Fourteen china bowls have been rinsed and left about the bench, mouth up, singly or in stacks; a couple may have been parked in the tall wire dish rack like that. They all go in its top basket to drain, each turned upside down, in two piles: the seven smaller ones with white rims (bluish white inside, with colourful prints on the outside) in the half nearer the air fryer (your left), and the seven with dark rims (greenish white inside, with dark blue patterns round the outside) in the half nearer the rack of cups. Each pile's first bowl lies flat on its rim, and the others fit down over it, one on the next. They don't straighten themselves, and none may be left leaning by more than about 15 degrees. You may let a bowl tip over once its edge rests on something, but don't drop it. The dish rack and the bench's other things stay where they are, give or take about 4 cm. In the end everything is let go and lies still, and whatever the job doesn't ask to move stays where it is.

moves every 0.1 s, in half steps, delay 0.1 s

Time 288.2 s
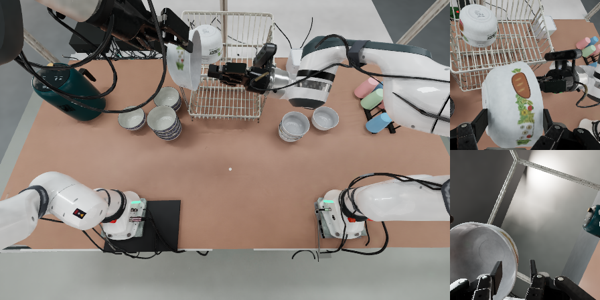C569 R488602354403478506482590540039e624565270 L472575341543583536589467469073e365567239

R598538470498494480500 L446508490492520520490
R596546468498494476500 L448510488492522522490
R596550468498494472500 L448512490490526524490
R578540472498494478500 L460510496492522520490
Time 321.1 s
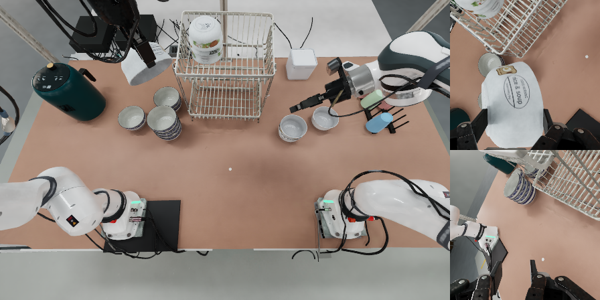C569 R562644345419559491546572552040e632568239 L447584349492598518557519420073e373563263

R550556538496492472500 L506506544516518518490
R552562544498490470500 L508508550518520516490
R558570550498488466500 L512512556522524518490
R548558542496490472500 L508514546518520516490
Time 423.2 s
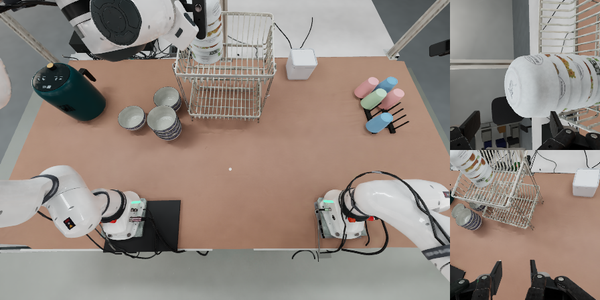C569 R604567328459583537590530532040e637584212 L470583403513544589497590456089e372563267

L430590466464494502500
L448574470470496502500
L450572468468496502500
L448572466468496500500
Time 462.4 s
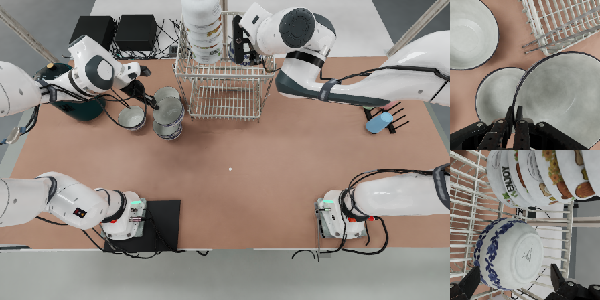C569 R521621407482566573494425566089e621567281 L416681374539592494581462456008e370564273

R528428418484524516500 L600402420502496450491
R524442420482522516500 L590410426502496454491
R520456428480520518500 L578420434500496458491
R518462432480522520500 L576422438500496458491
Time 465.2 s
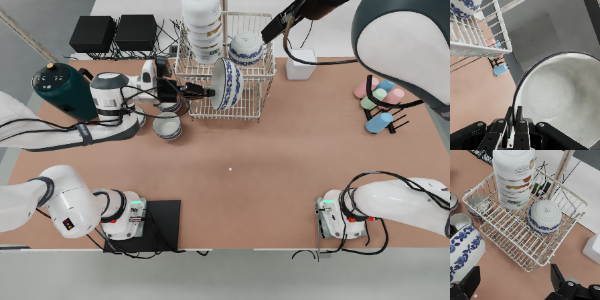C569 R531575358474583549580490559089e626567246 L490624352599514506515410460008e361564261

R496470438482510518500 L580444504500500480491
R496468436482510518500 L584444504500502480491
R496468434480510520500 L588440504500502478491
R496464430478512524500 L596434504502500474491
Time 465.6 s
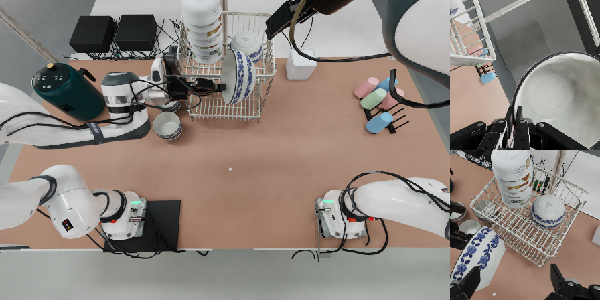C569 R532570351470584546586503551089e627567243 L501617352600504508507409460008e367563265

R496470440482508518500 L582444502502502480491
R496468438482510518500 L584446502500502480491
R494472436482510518500 L582446504500502480491
R494472436482510520500 L580442504500500478491
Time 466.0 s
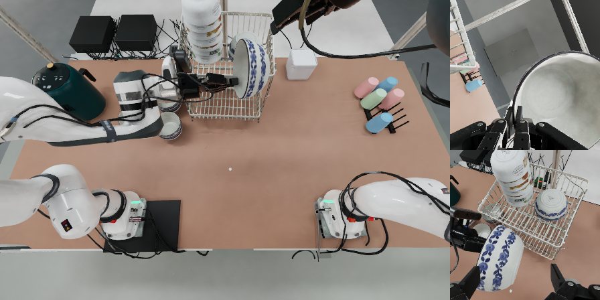C569 R532565346467584544589513544089e628568241 L510612353600496509500409459008e372563268

R494476444484506516500 L572450502500502480491
R496486450486504514500 L564456500500502484491
R494494458486502512500 L556460500500502486491
R492498462488500512500 L550462500500502486491
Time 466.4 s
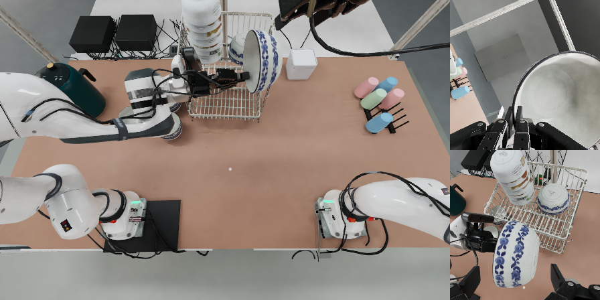C569 R533561341463583542591523535089e628568239 L518606353599488510493409459008e377563271

R492502464488500510500 L544464498500502488491
R492504466490498508500 L540468496500502488491
R492506466490498506500 L534472496500502490491
R492514470492496506500 L528474494500502492491
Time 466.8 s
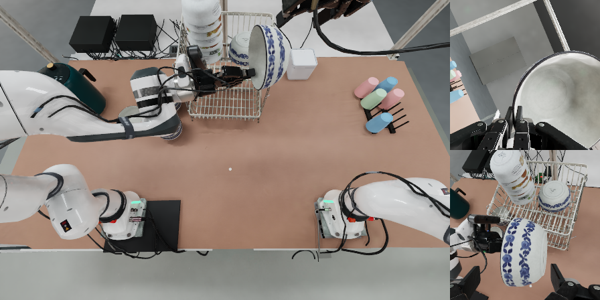C569 R533561340461583541591526532089e628569238 L521604354598485510490409459008e379564272

R492520474492496504500 L524478494500504494491
R494526478492496504500 L520478494500504494491
R492522478494494504500 L520480494500504494491
R492516478494494504500 L520482494500504494491
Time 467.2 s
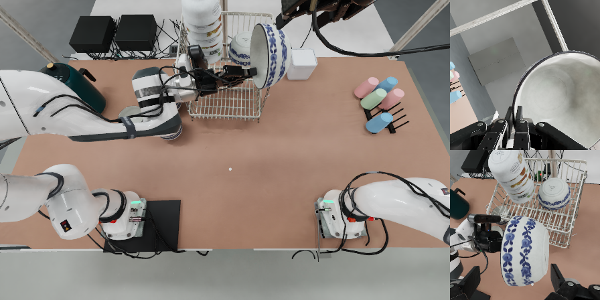C569 R533562340461583540591528530089e629569238 L523603354598484510489410459008e380564273

R492510478496494506500 L518486496
R490508476498494506500 L514492498
R490508476498494504500 L508496500
R490508476498492504500
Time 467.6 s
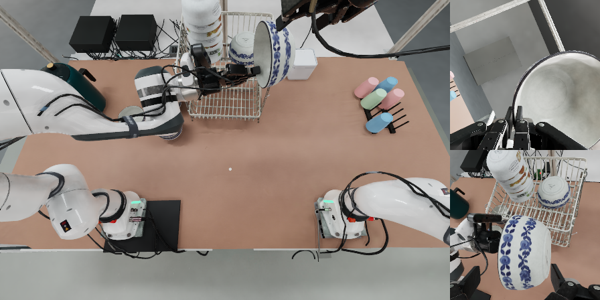C569 R533563340461583539591529530089e629569238 L525602353598482509487410459008e381564273

R492506480498494502500
R496504488 L496498500
L496498500
L496498500
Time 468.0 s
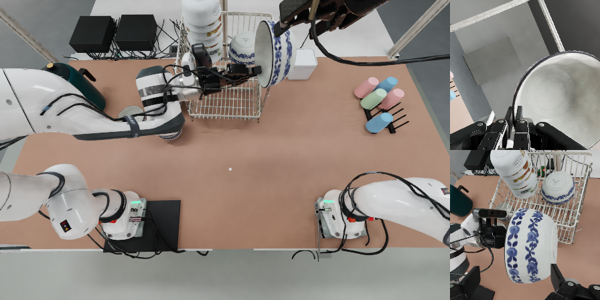C569 R532564336459583538590530531089e629570236 L525602353598481509487410459008e381564274

R500500504 L496498500
R500500504 L496498500
L496498500
L496498500
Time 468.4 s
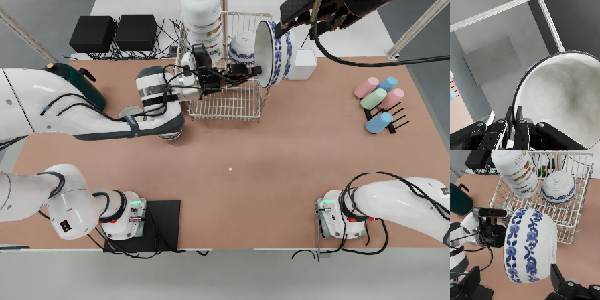C569 R532564337459583537590530532089e629570236 L525602353598481509487410459008e381564274

L496498498
L496498498
L496498498
L496498498
L496498498
L496498498
L496498498
L496498498
L496500500
L496502500
L496502500
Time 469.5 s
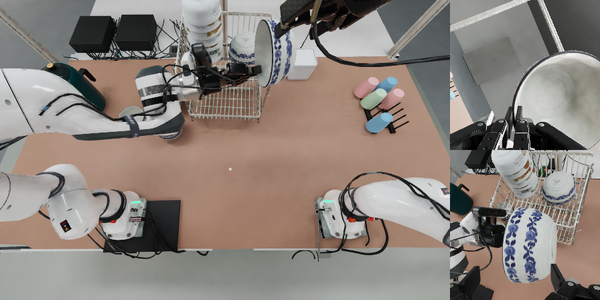C569 R532564337459583537590530532089e629570236 L525601353598481509486410459008e381564273

L496504500
L496504498
R498504508 L498502498
R498508512500500502500
R498516520498498504500
R500524524
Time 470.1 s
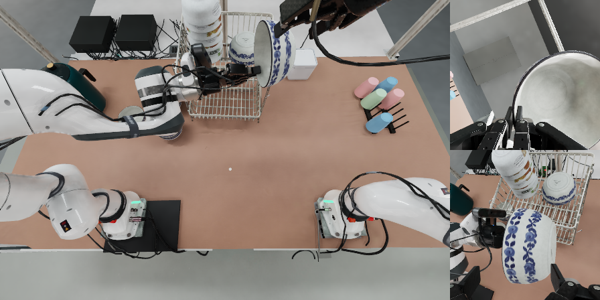C569 R532564337458583537590530532089e629570236 L525601353598481509486410459008e381564273

R502530526498498504500
R504530524
R504522516
R504520510
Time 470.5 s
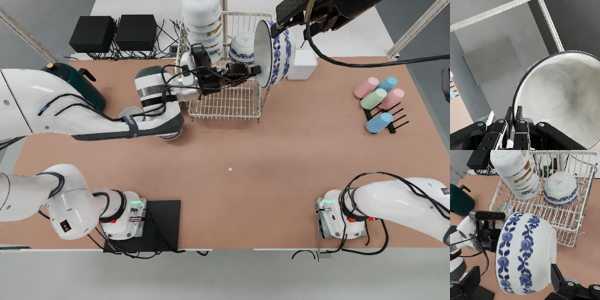C569 R531568342457582536589532532089e629569237 L525601353598481509486410459008e381564273

R502518506
R502518504
R500520504
R500520504
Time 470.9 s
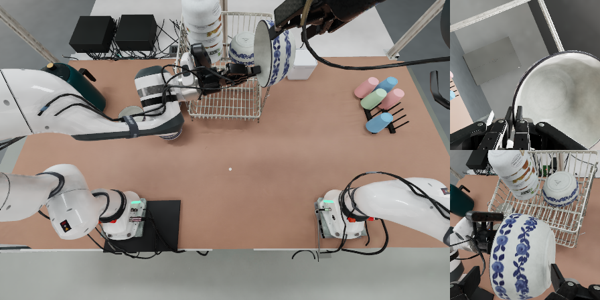C569 R531570343457582536589533532089e629569237 L525601353598481509486410459008e381564273

R500518502
R500516500
R498514498
R498512496
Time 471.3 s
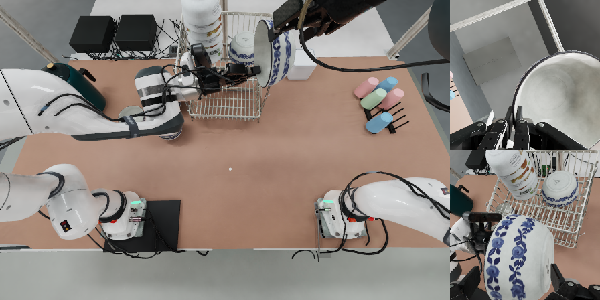C569 R531572344457582536589533532089e629569237 L525601353598481509486410459008e381564273

R498510496
R500508494
R500506494
R500506494
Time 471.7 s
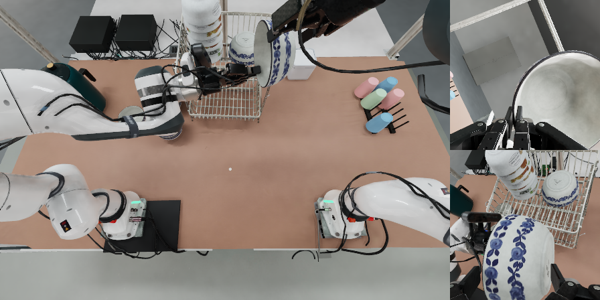C569 R531572344457582536589533532089e629569237 L525601353598481509486410459008e381564273

R500504494
R500504494
R500504494
R502502494
R504500496
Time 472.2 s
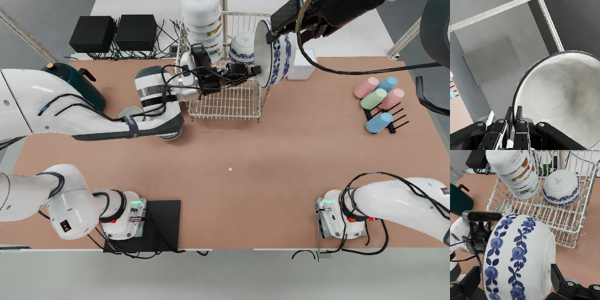C569 R530573344456582536589533533089e629569236 L525601353598481509486410459008e381564273

R504500496
R506498498
R506498498
R506498498
R504500500
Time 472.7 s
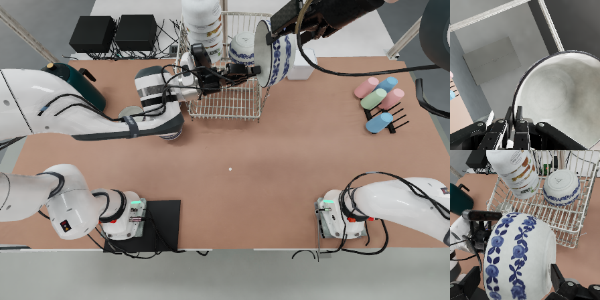C569 R530573344456582536589532533089e630569236 L525601353598481509486410459008e381564273

hold
hold
hold
hold
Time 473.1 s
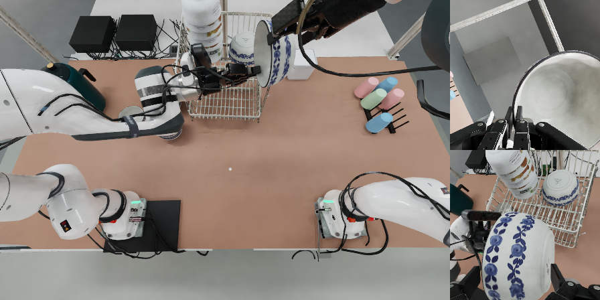C569 R531573344456582536589532533089e630570236 L525601353598481509487410459008e381564273

hold
R498498500500500502460
R500498500500500502460
R500500500500500500460
R502502500500500500460
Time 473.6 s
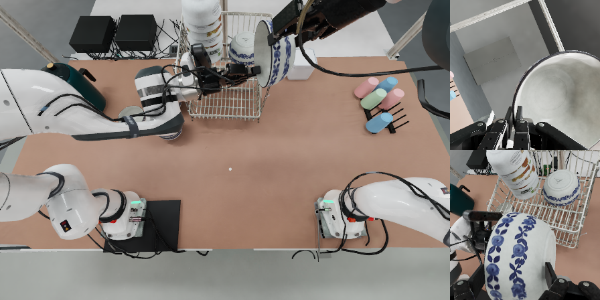C569 R531573344456582536588533533076e630570236 L525601353598482509487410459008e381564273

R502500500500500500460
R502500500500500500460
hold
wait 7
L500500500500500500532
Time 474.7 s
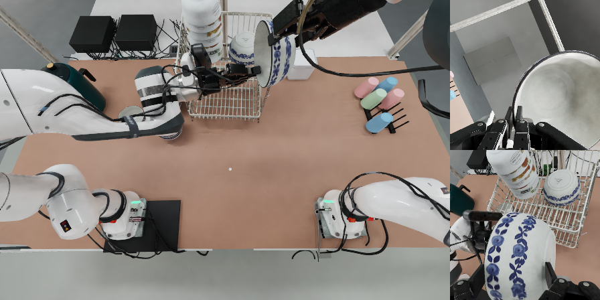C569 R531573344456582536588533533076e630570236 L525601353598482509487410459008e381564273

L500500500500500500532
L500500500500500500532
R498496500 L498506502500500500519
R496490500 L498512500498500502506
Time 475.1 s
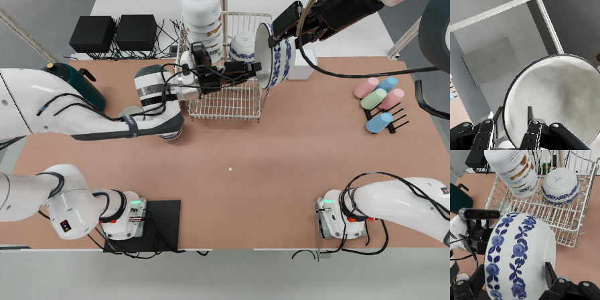C569 R531574344456583536589533533076e630570235 L525600353598481509486410459037e381564273

R496488498 L498514500
R496488500 L498514500
R496490500 L498514500
R496492502 L498512500
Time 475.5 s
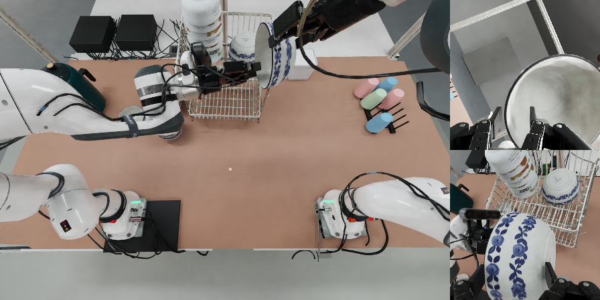C569 R531574343456582536589533533076e630570235 L525600353598481509486410459040e381564273

R496494502 L500508502
R496496502
R496498502
R502500504 L490502500
